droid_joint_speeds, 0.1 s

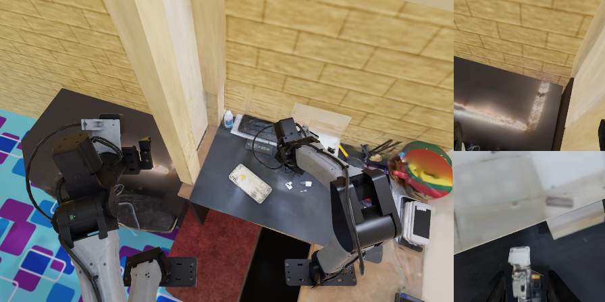R joints 16 101 57 -32 18 49, 346 -186 17, 30 -24 -92, -58 -81 2, 30. L joints 18 52 65 -48 15 9, 274 271 299, 83 -1 -55, 0 -100 1, 98. Camera -12 33 868, 42 1 -91, 0 -100 -1

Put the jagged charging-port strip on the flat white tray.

[0.00, 0.05, 0.04, -0.03, 0.03, 0.00, 0.68, 0.00, 0.00, 0.00, 0.00, 0.00, 0.00, 0.00]
